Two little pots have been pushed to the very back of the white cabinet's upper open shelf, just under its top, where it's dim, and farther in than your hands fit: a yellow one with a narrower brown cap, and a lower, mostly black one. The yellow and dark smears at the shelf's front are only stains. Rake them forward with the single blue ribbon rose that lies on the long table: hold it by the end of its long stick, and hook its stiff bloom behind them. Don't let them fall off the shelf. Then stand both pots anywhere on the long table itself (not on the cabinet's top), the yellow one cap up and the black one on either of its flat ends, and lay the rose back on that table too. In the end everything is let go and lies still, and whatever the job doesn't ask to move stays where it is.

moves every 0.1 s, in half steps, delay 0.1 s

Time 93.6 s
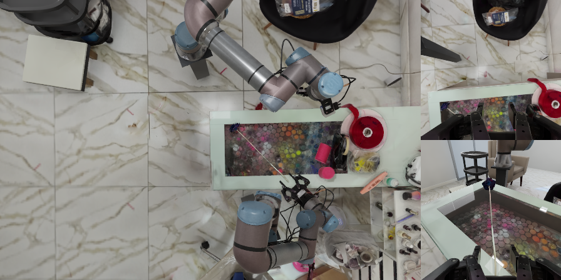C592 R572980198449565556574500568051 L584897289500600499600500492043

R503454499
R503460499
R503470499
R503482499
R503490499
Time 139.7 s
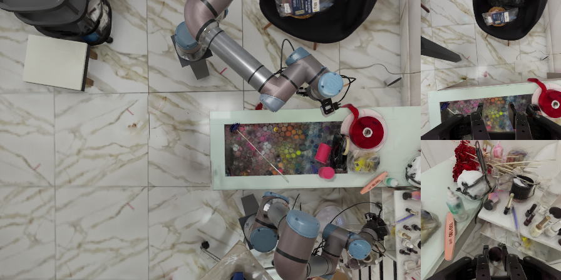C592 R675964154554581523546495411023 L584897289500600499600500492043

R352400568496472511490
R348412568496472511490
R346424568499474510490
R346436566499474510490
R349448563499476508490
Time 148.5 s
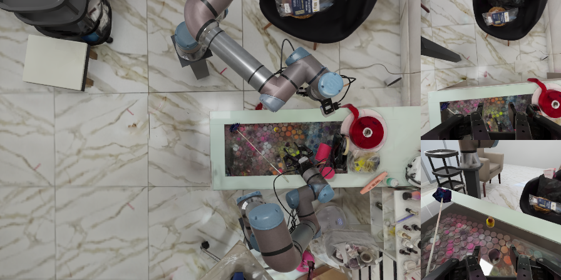C592 R578982235462567564586500551051 L584897289500600499600500492043

R509454484
R509454486
R507466490
R506476494
R504486495
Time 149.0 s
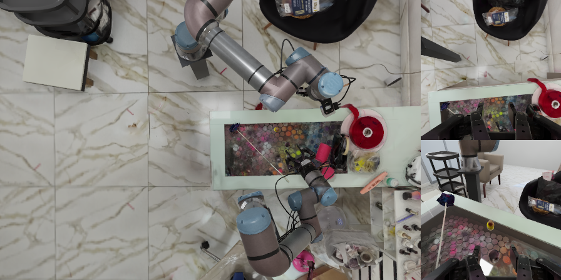C592 R579976233462567564586500551051 L584897289500600499600500492043

R503492499
R503496499
hold
hold
hold
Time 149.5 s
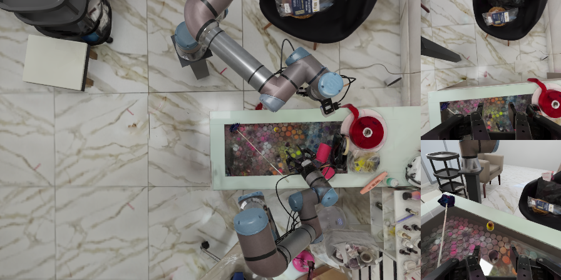C592 R579974233462567564586500551051 L584897289500600499600500492043

hold
hold
hold
hold
hold
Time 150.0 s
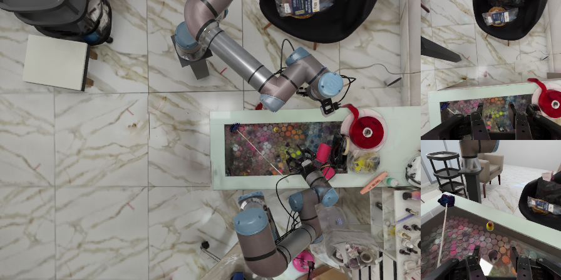C592 R580974233462567564586500551051 L584897289500600499600500492043

hold
hold
hold
hold
hold
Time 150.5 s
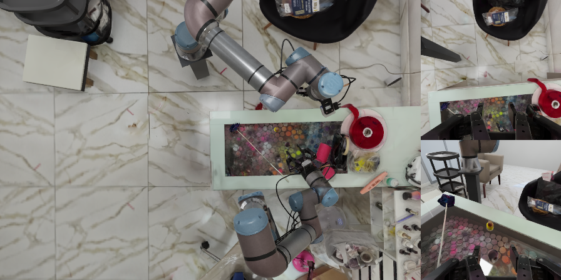C592 R580974233462567564586500551051 L584897289500600499600500492043

hold
hold
hold
hold
hold
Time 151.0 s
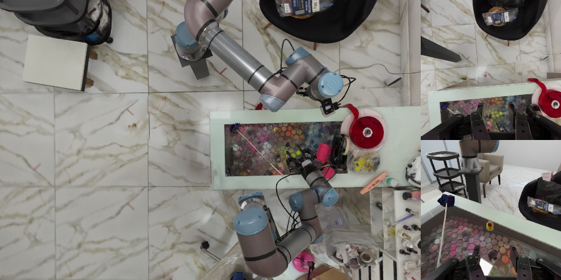C592 R580974233463567564586500551051 L584897289500600499600500492043

done
